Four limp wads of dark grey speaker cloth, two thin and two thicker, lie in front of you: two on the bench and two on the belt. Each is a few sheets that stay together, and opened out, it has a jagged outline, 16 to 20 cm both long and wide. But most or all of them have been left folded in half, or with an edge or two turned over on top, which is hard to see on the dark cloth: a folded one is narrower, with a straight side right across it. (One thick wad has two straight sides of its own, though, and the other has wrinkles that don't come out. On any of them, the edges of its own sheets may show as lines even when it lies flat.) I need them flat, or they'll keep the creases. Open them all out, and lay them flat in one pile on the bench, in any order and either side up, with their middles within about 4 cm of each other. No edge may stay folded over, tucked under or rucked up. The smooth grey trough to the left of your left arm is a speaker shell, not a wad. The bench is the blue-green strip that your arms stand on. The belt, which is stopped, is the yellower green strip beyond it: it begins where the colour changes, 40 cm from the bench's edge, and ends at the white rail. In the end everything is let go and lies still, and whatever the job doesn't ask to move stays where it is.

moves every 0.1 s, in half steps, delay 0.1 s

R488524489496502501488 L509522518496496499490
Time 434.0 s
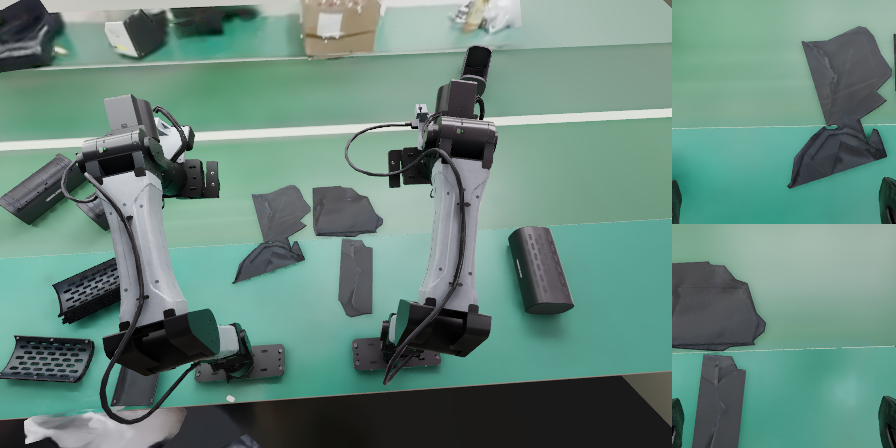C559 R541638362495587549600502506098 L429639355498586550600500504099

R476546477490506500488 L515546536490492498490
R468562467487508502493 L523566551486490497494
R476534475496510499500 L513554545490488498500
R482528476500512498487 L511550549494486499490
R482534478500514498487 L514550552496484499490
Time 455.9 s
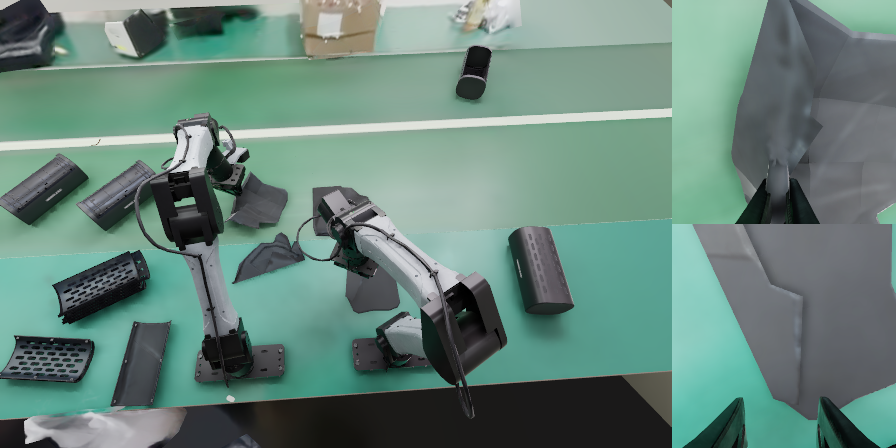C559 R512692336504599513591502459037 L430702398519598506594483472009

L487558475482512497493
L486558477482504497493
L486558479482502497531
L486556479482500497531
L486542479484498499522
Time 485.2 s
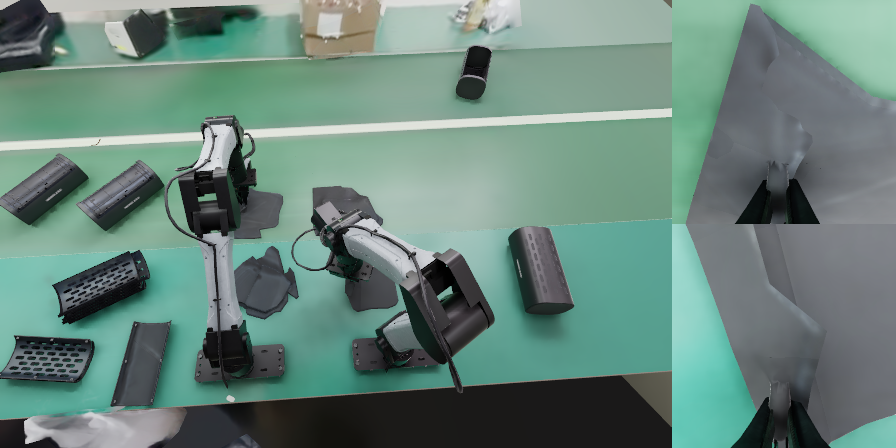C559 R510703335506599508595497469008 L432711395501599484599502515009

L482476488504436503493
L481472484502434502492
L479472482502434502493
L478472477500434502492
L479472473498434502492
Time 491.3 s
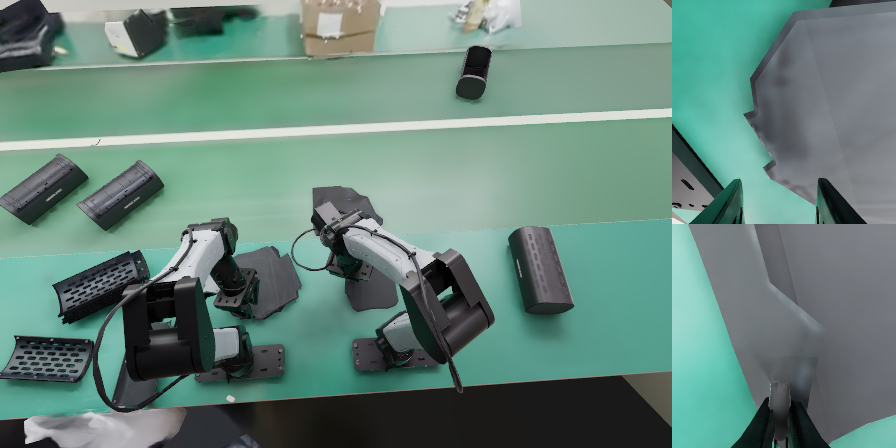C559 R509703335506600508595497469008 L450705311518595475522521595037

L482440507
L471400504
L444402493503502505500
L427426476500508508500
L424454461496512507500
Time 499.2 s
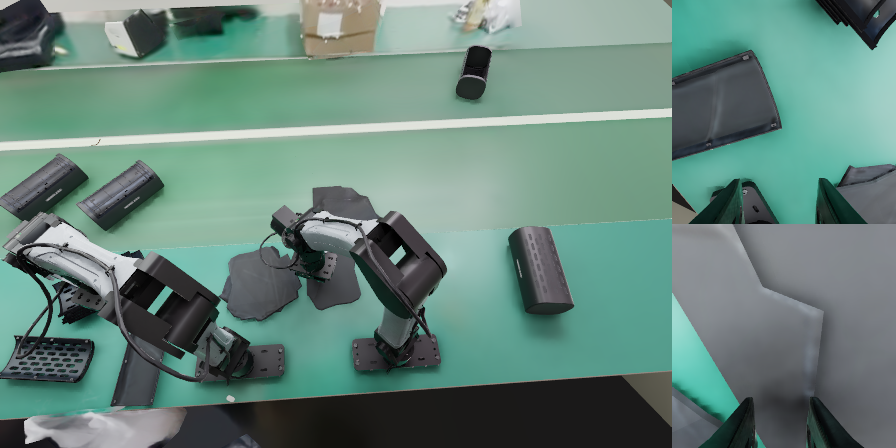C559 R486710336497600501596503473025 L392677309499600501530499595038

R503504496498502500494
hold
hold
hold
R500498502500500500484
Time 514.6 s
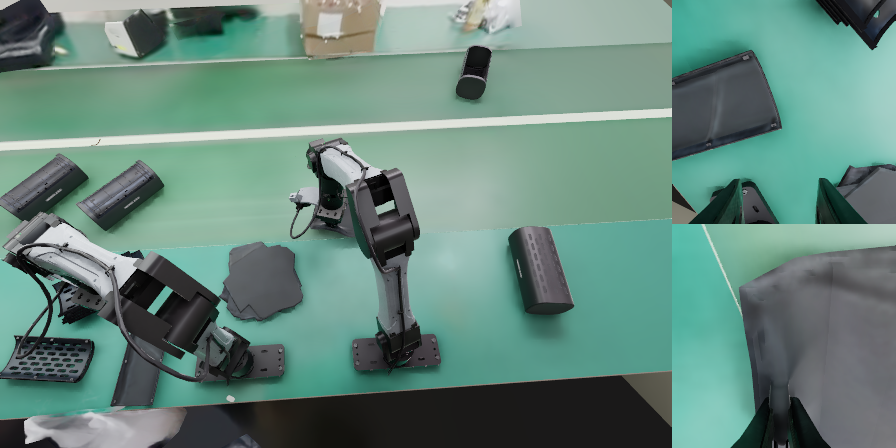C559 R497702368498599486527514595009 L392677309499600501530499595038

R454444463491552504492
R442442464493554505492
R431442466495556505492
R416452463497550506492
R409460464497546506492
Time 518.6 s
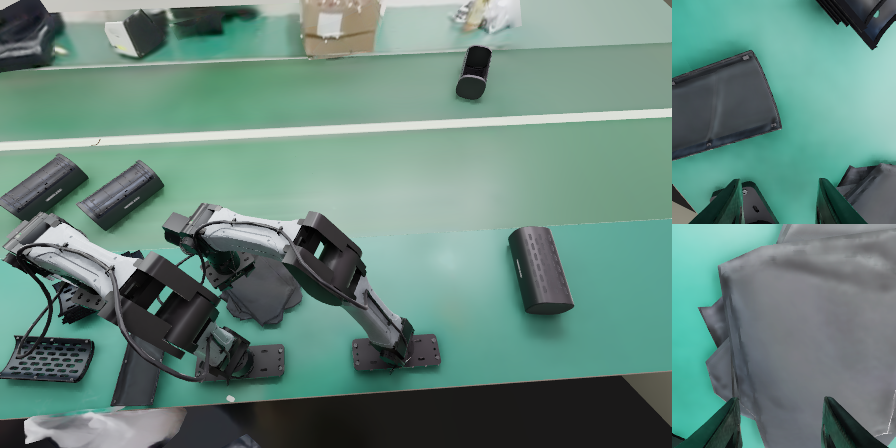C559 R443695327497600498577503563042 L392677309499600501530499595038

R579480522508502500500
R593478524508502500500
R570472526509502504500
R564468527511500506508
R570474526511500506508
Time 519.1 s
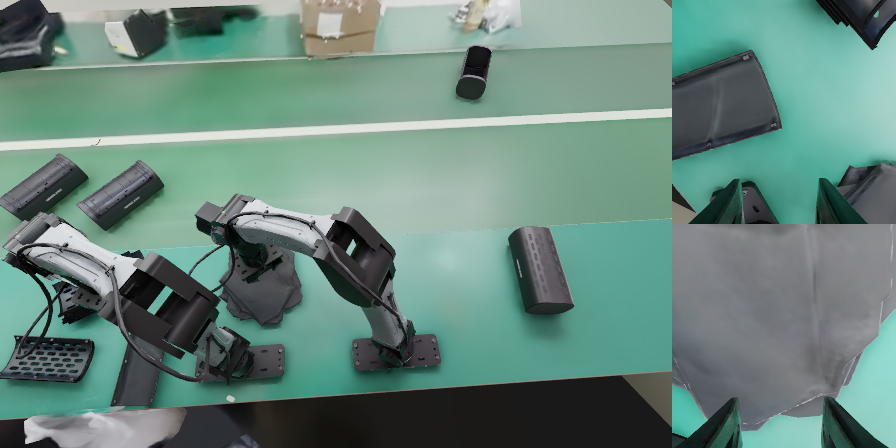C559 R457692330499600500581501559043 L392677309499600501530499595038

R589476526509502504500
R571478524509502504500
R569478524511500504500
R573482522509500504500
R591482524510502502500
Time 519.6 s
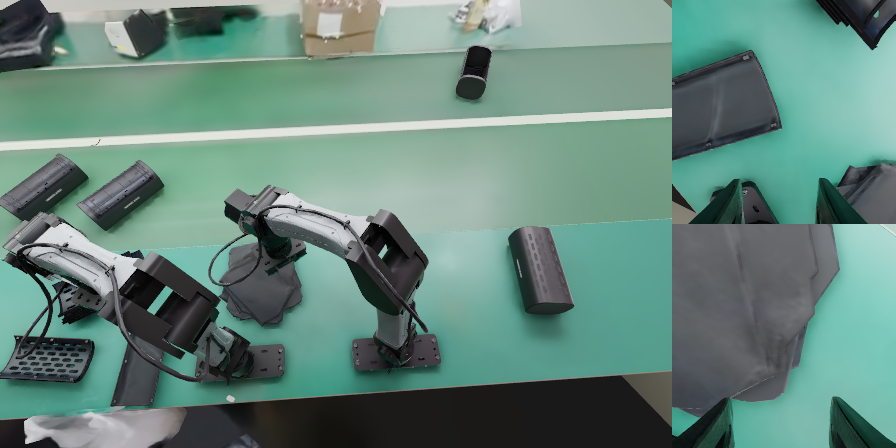C559 R470689334497600502583501555049 L392677309499600501530499595038

R571480522510500502500
R569480520510498502507
R574482519508498502507
R588484517508500500500
R573484514508500500500
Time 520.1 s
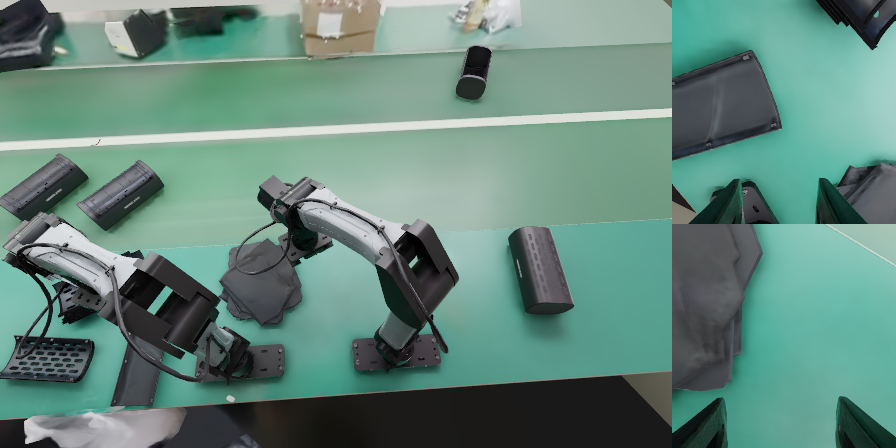C559 R485686339496600506586501550055 L392677309499600501530499595038

R564486508506496499500
R558492503504494499500
R559496501503496496500
R549494497
R542494496502496498500
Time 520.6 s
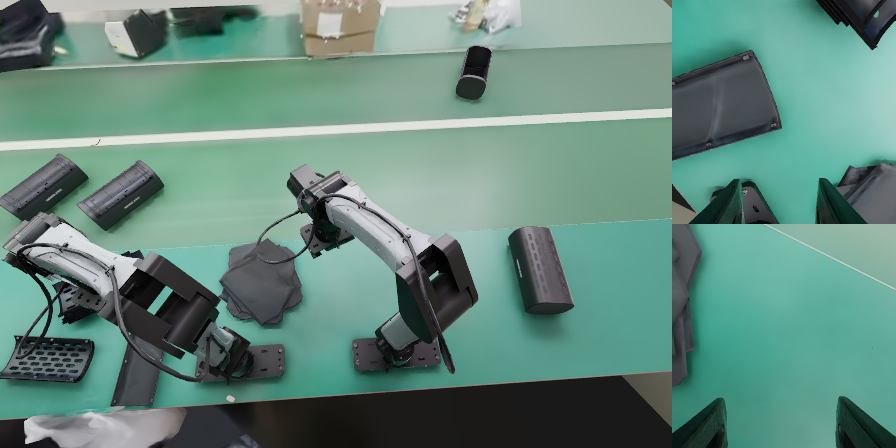C559 R495684343494599510588500547055 L392677309499600501530499595038

R538496493
R536498491
R533498490
R533498488
R531498488500496498500
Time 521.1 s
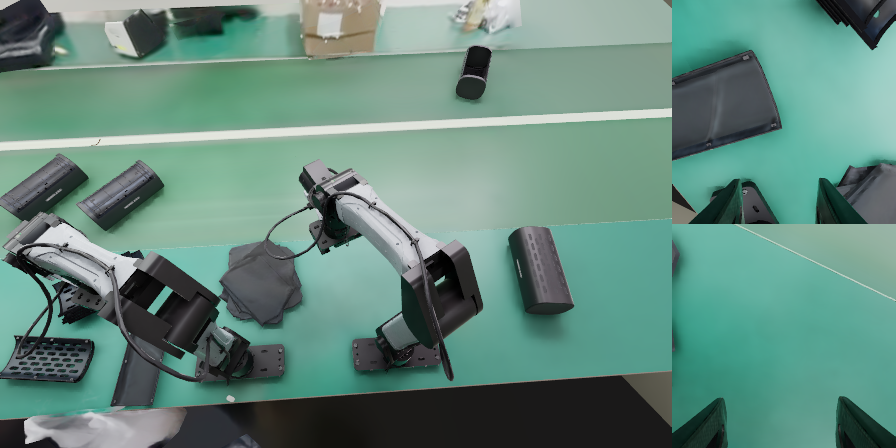C559 R499683345494599512588500547055 L392677309499600501530499595038

R527498485
R520500483
R518500483
R515502485
R516502483
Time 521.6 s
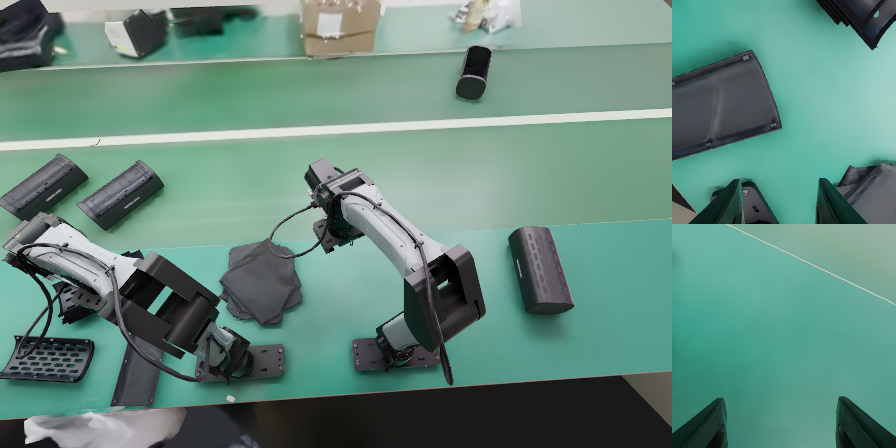C559 R501682346494599512588499547055 L392677309499600501530499595038

R515502485
R511500486
R508500491
R503502494
R503502496
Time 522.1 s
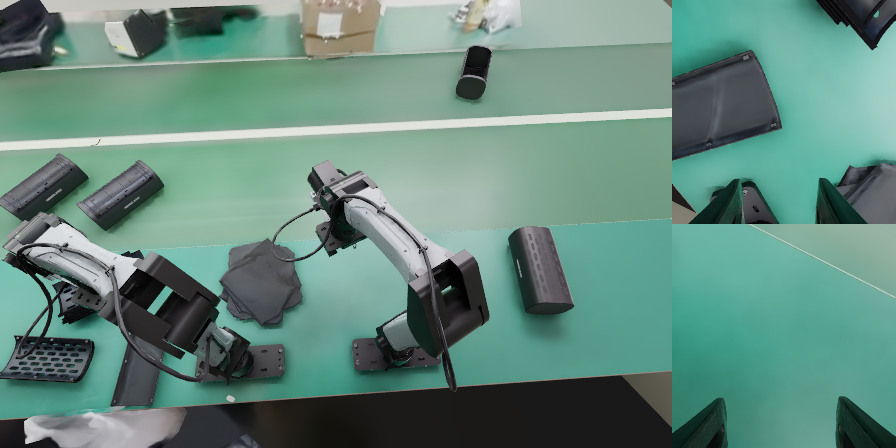C559 R503682344495599512588499548055 L392677309499600501530499595038

hold
hold
hold
hold
hold
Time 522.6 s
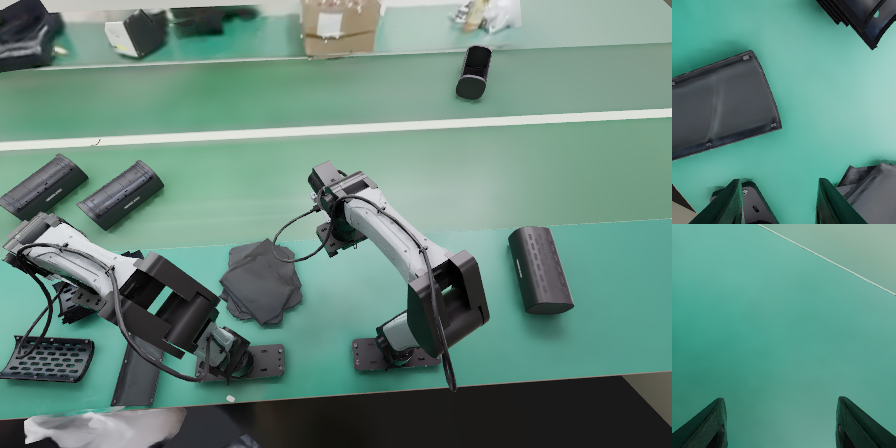C559 R503682344495599511587499549055 L392677309499600501530499595038

hold
hold
hold
hold
hold
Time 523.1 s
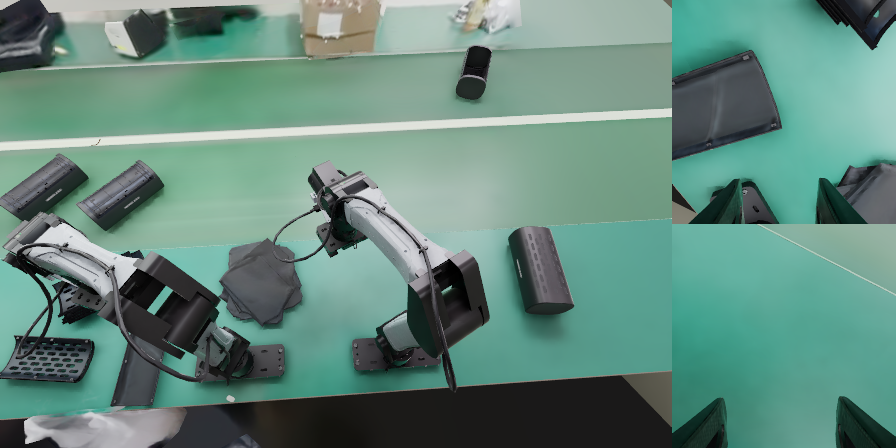C559 R503682344495599512587499549055 L392677309499600501530499595038

hold
hold
hold
hold
hold
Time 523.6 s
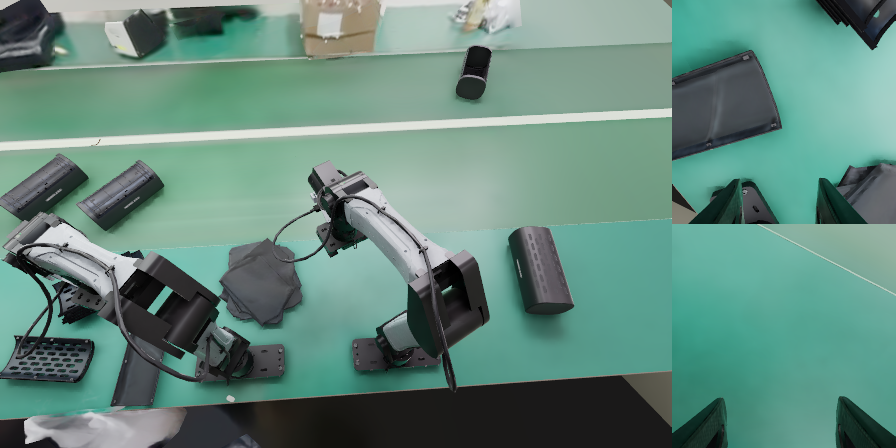C559 R503682344495599512587499549055 L392677309499600501530499595038

done
